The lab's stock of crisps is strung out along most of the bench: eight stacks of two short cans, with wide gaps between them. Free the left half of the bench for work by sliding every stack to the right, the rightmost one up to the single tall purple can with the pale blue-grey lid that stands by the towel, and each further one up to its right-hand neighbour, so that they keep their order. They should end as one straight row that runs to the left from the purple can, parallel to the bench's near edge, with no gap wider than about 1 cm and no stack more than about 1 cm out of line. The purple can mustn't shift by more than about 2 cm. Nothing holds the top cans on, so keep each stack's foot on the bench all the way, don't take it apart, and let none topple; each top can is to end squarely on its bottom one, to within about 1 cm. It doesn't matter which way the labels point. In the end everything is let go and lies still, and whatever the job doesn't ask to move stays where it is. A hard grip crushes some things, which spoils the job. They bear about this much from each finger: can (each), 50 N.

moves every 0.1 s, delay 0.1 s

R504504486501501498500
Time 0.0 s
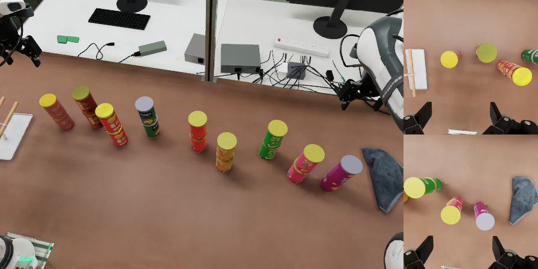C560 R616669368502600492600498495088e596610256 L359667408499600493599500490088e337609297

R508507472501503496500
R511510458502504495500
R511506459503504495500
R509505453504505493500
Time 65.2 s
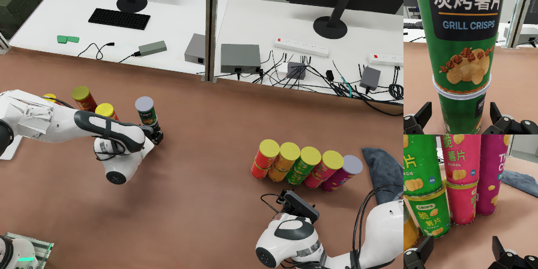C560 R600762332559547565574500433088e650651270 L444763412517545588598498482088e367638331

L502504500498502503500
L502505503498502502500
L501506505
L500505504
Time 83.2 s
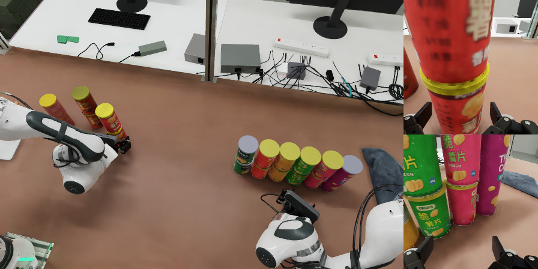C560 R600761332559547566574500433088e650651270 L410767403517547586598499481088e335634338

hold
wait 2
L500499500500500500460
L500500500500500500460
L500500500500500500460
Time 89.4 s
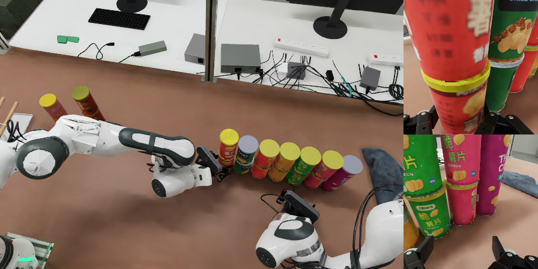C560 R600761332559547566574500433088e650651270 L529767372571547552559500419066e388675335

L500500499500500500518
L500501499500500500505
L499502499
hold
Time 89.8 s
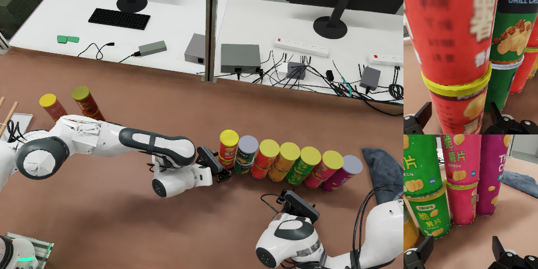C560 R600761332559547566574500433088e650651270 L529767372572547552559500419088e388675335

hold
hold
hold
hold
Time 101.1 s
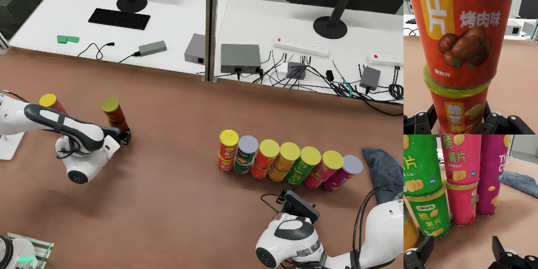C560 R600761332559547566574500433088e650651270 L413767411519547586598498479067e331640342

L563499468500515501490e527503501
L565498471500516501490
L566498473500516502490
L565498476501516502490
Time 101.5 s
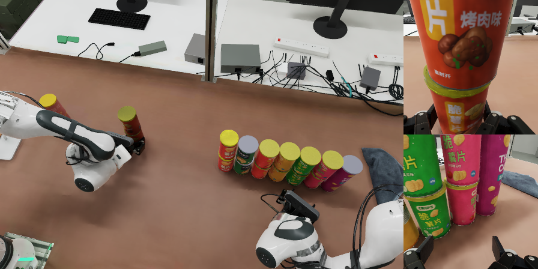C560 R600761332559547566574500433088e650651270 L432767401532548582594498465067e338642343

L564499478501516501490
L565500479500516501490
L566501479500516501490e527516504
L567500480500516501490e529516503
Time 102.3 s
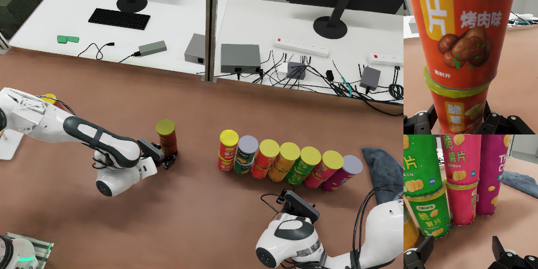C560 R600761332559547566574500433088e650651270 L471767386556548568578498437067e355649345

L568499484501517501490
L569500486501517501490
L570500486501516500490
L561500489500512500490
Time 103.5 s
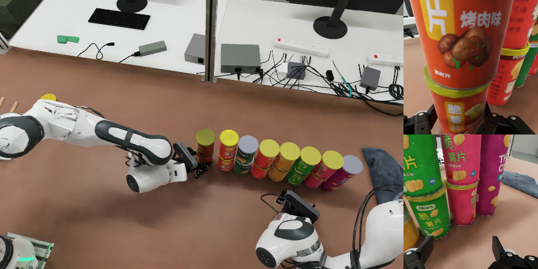C560 R600761332559547566574500433088e650651270 L506767376572547552559499419067e372665344

L503497500
L505498499
L508498499
L507499499
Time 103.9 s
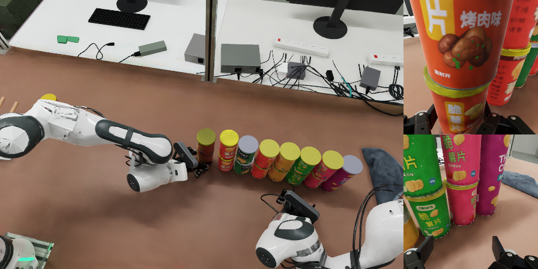C560 R600761332559547566574500433088e650651270 L507767377571548551559499419067e372665344

L505500499
L503500499
hold
L503499500
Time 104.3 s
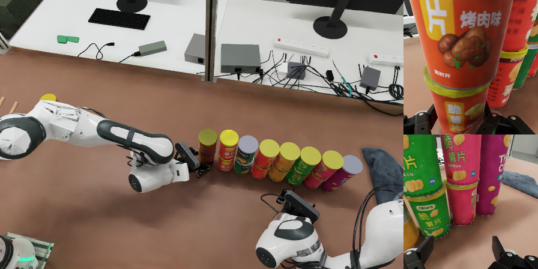C560 R600761332559547566574500433088e650651270 L508767376571548551559499419067e373665343

L505497499
L505497499
L504498499
L503499499
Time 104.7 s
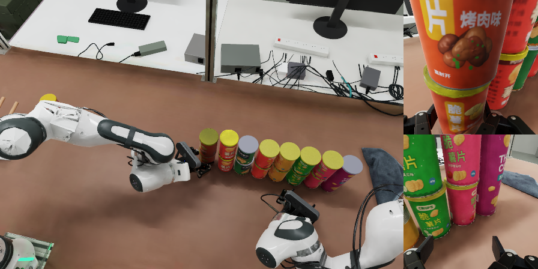C560 R600761332559547566574500433088e650651270 L509767376571548551559499419067e373665343

hold
L503501499
L505502498
L505502498
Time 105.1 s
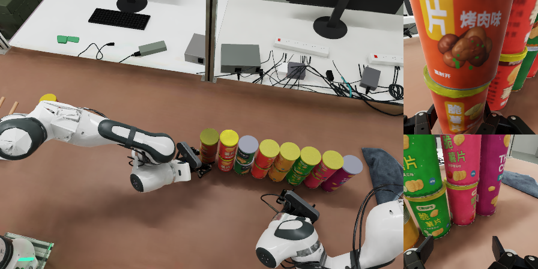C560 R600761332559547566574500433088e650651270 L510767376571548551559499419067e374666343

L504501499
L502501500
hold
hold
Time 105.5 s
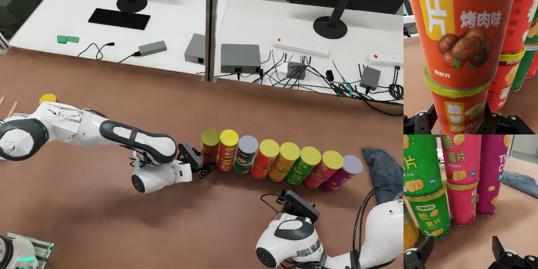C560 R600761332559547566574500433088e650651270 L511767376571548551559499419067e374667343

hold
hold
L500499500500500500522
L500500500500500500522
L500500500500500500522
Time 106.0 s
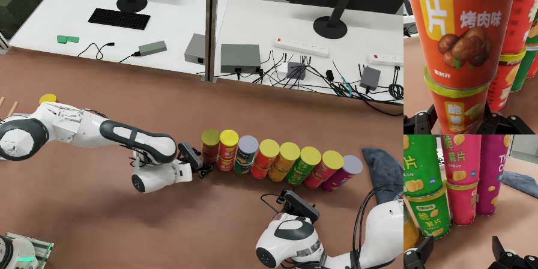C560 R600761332559547566574500433088e650651270 L511767376571548551559499419070e374667343

L500500499500500500515
hold
hold
hold
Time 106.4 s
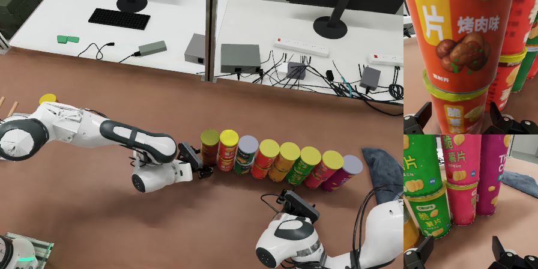C560 R600761332559547566574500433088e650651270 L511767376571548551559499419088e374666343

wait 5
L489499494
L480497488501500500500
L460494478
L443488473
L428481473
L418476475503500497500
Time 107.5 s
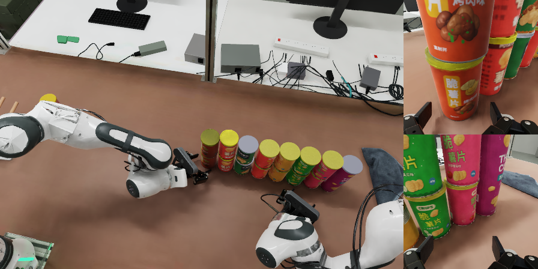C560 R600761332559547566574500433088e650651270 L504770370570550551559499419088e370663344

L413475481503499497500
L411475485503499497500
L412477490502496497500
L414477495503494497500
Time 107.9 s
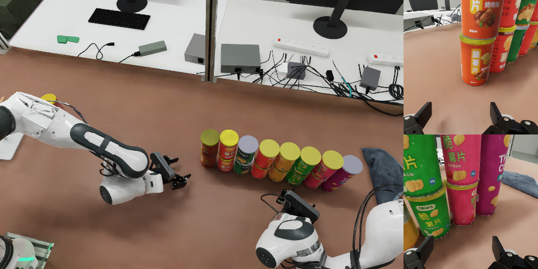C560 R600761332559547566574500433088e650651270 L482767364569551551560500420088e357651345

L415478501503490496500
L416479504504487495500
L418478509504484495500
L419478511504481495500
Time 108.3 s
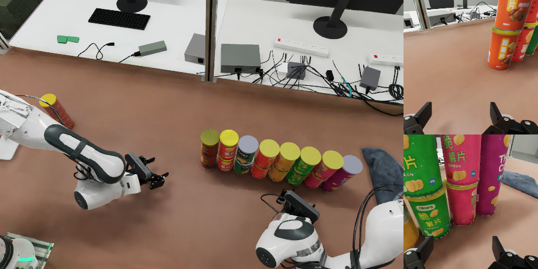C560 R600761332559547566574500433088e650651270 L458765365562551559569500427088e346640341

L421479515504478496500
L421481518503475497500
L425481520503474497500
L427481522503474497500
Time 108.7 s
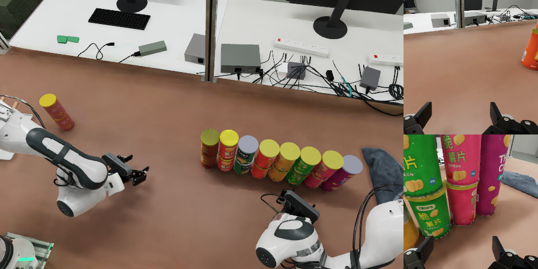C560 R600761332559547566574500433088e650651270 L436764370548551572583501445088e340632335

L429482523504474497500
L430482524504474497500e486480479
L431483525504474497500e483484483
L432484525504474497500
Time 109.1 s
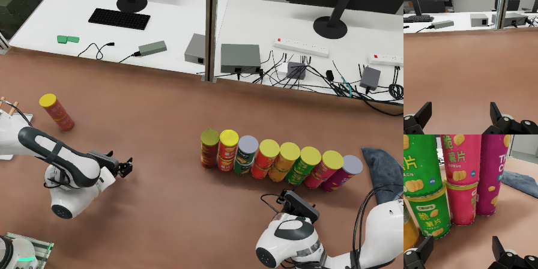C560 R600761332559547566574500433088e650651270 L416762377526550582595502469088e336628331

L430486527504474497500
L429487528504474497500
L429486528505475497500e479491488
L428485528505476497500e476492488
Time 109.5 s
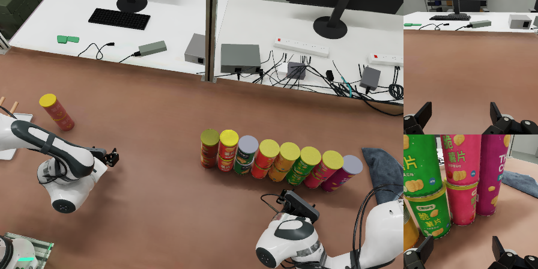C560 R600761332559547566574500433088e650651270 L396762386502551586600503495088e330627330

L427486528505478497500
L426488526504480497500
L426489525504483497500
L427488525505486497500e474489480
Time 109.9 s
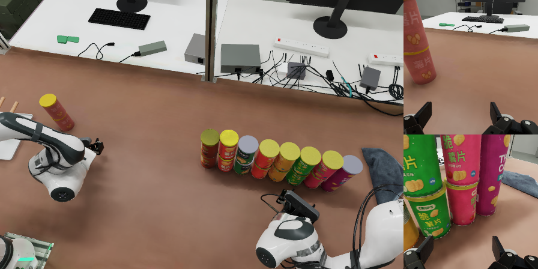C560 R600761332559547566574500433088e650651270 L375761394483550585598503517088e321627329

L434488521505491497500e475488477
L442488518505496497500
L455489512504500498500
L465489507504501498500
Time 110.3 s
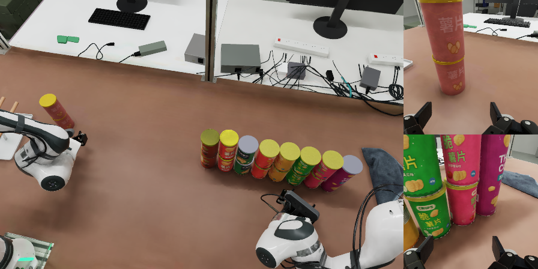C560 R600761332559547566574500433088e650651270 L355761401474550583596502529088e312626326

L480488503504502499500e494489483
L491487501505503499500e499491487
L498488500505503499500
L501489500504504499500
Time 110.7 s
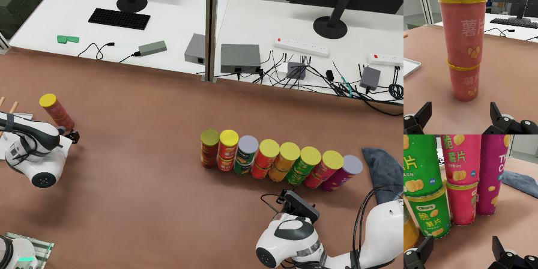C560 R600761332559547566574500433088e650651270 L348761402473550582595501531088e308625323

L501489500504503500500
L501489500504503500500
L499490500504502500500
L498492499503501499500
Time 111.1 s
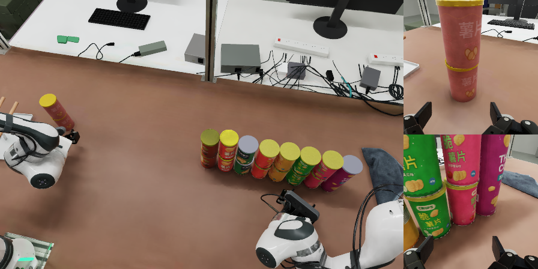C560 R600761332559547566574500433088e650651270 L349760402475549583596501528088e308625322

L498494500
L499497500
hold
hold
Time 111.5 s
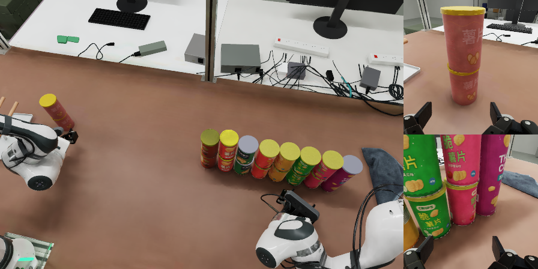C560 R600761332559547566574500433088e650651270 L348758402475547585596500528088e309623321

L501502501
L501502501
L501501501
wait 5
L496503516
L492505530
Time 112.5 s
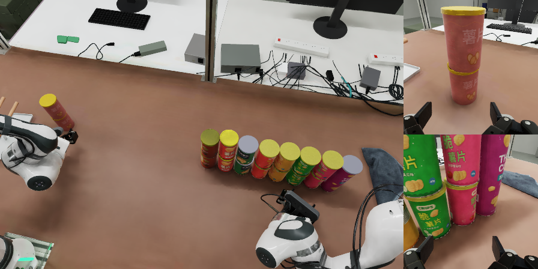C560 R600761332559547566574500433088e650651270 L348758402476547585596500528088e310623320

L490506534
L490514536
L494520533e473532524
L497525529497501501500e472535527
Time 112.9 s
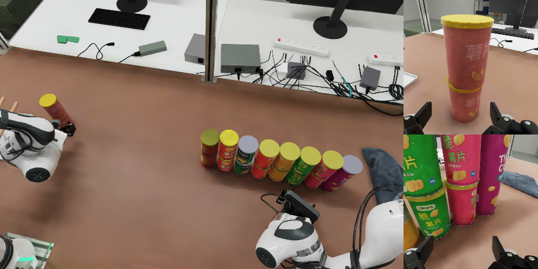C560 R600761332559547566574500433088e650651270 L344756411476545586596498528088e308624321

L500527525497501501500
L501526518496501501500
L502523513497501502500
L503520510497501502500
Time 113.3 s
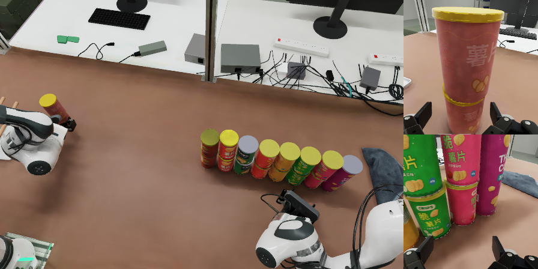C560 R600761332559547566574500433088e650651270 L342760418476545586596497528088e303630325

L504517507497501502500
L504515506498501502500
L504514504498501503500
L504514503498501503500
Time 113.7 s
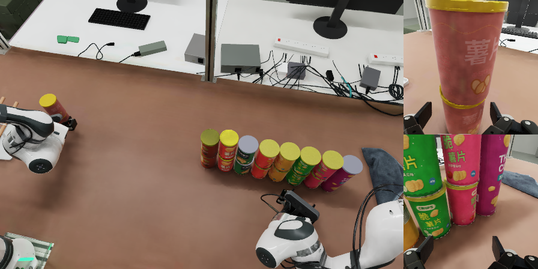C560 R600761332559547566574500433088e650651270 L342761420476546586596497528088e302632327

L504514502498501503500
L504513502498501503500
L503514504498501502500
L501515506
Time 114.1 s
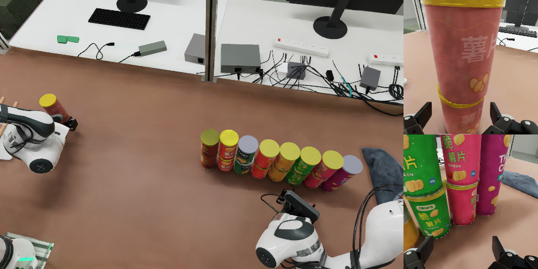C560 R600761332559547566574500433088e650651270 L343762420476546586596498528088e302633327

L500512505
L499508503
L500505502
L501502501
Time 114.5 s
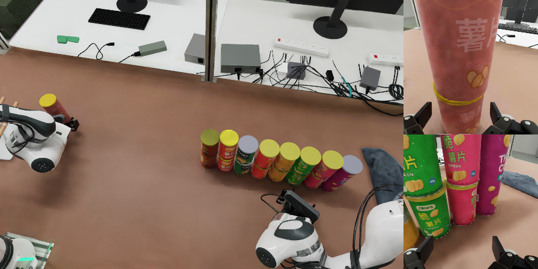C560 R600761332559547566574500433088e650651270 L343765421477547585596498527088e300635329

L500503502
L499505503
L500505503
L500505502
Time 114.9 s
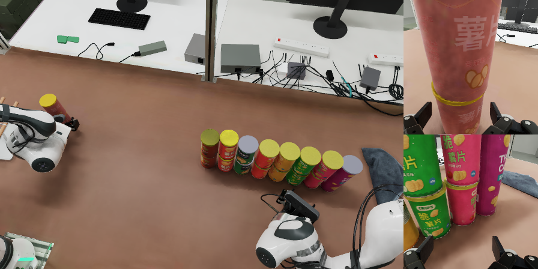C560 R600761332559547566574500433088e650651270 L342765422477547585596499527088e300636330

L500504502
L500502501
L499503502
L499505504
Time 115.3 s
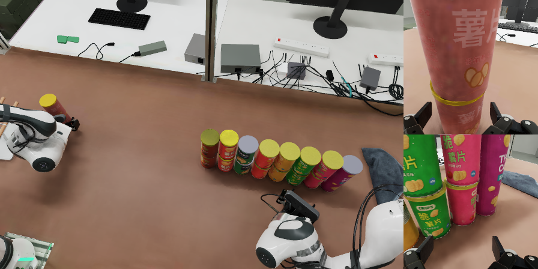C560 R600761332559547566574500433088e650651270 L342766422476547585596499527088e300637330

L499505503
L500504502
L500502501e503501502
hold
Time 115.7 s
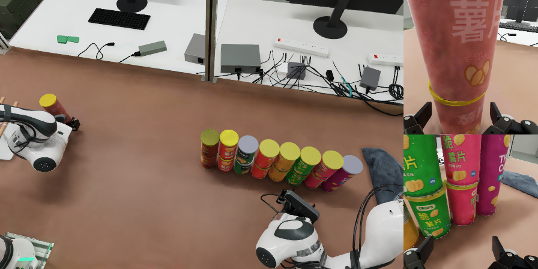C560 R600761332559547566574500433088e650651270 L342767423476547585596499527088e299638331

hold
hold
hold
hold
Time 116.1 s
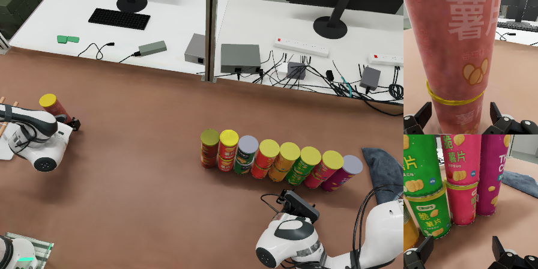C560 R600761332559547566574500433088e650651270 L342767423476547585596500527088e300638332

hold
L499499500500500500460
L500500500500500500460
L500500500500500500460
L500500500500500500460
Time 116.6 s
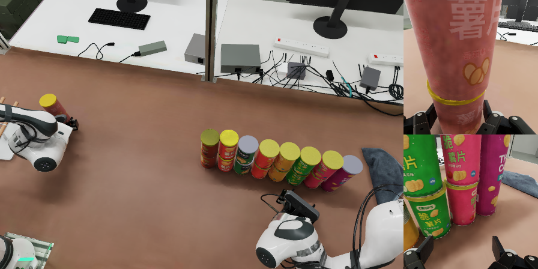C560 R600761332559547566574500433088e650651270 L342768423476547585596500527067e300638332

L510499496500502500460
L521499493500505500460
L541500486500509500460
L556500479500513500490
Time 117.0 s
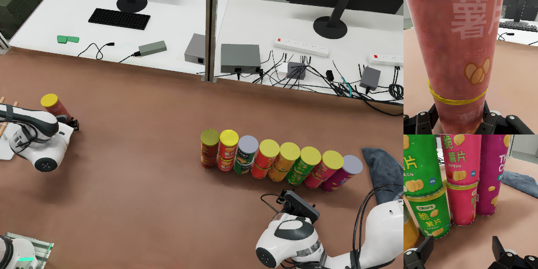C560 R600761332559547566574500433088e650651270 L345768423478547586597500525064e301638332

L567500474500515500490
L571500470500516499490e522498508
L571500470500516500490e523498508
L569500471500516500490
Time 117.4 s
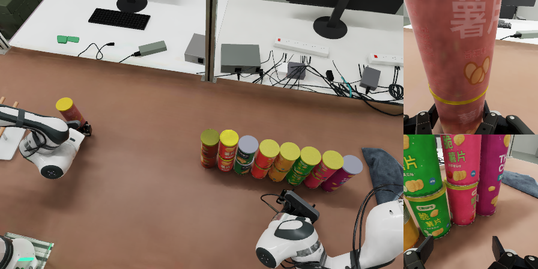C560 R600761332559547566574500433088e650651270 L364768417490547588599500511065e307638335

L569500471500516499490
L568500471499516499490
L567499472499516500490e522502508
L567499474499517500490e523502507
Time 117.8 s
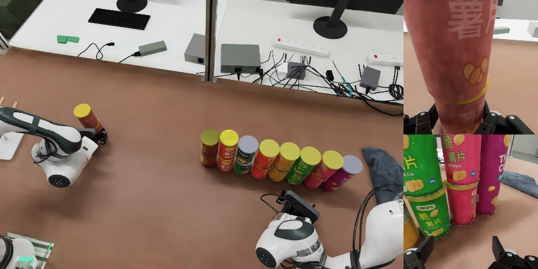C560 R600761332559547566574500433088e650651270 L385768410505547588600499495065e315638338

L568498475500517500490
L569498477500518500490
L570499480500517500490
L570501482499517500490e526509509
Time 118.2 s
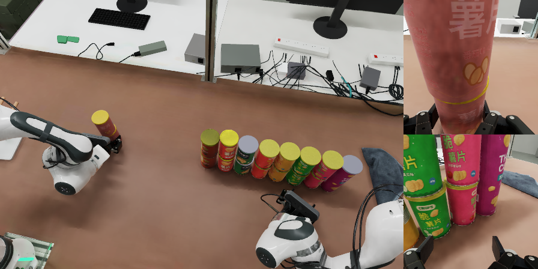C560 R600761332559547566574500433088e650651270 L405767402520546586598499478065e323639340

L571502483499517500490e528510510
L571502483499518500490
L571502484500518501490
L570502484499517501490
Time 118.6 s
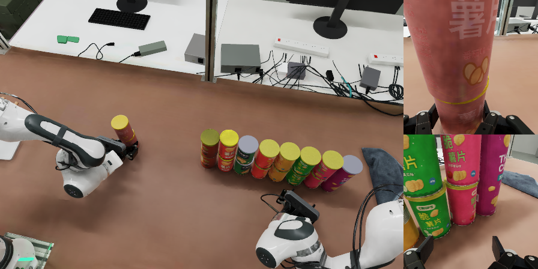C560 R600761332559547566574500433088e650651270 L426767396535546582592499461065e332641343

L569503484499517501490e526516509
L569503485499517500490e527517509
L570503485499518500490
L570502485500518500490
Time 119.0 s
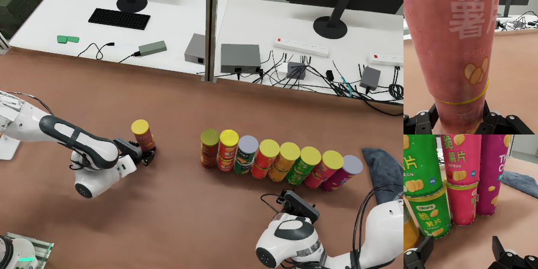C560 R600761332559547566574500433088e650651270 L447767390548546574584499446065e341644344

L570502486500518501490
L570503486499518501490
L570504487499518500490
L571504488499518500490
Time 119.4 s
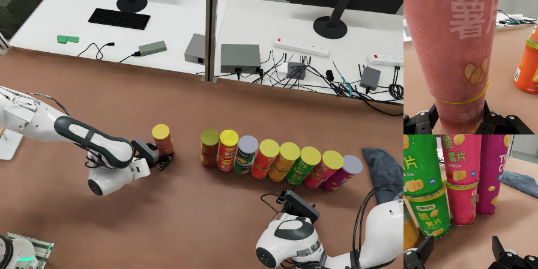C560 R600761332559547566574500433088e650651270 L467766384561547564573500431065e349649346

L561505491499513500490
L551505494499508499490
L535504497499504499490
L523503498
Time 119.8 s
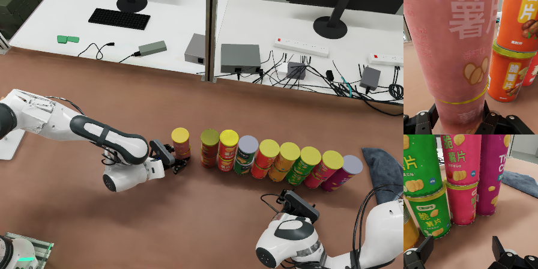C560 R600761332559547566574500433088e650651270 L484767380568547557564501423065e356656347

L514500500
L508498502
L505497502
L503497502
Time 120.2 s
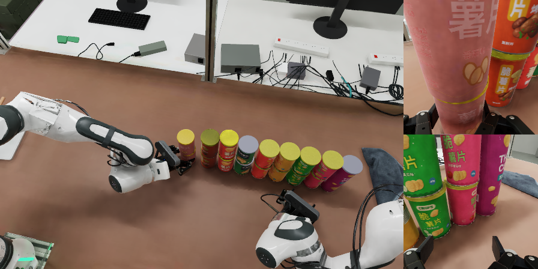C560 R600761332559547566574500433088e650651270 L489768380569547556563500422065e359659348

L503498501
L503498501
L505499500
L507500500
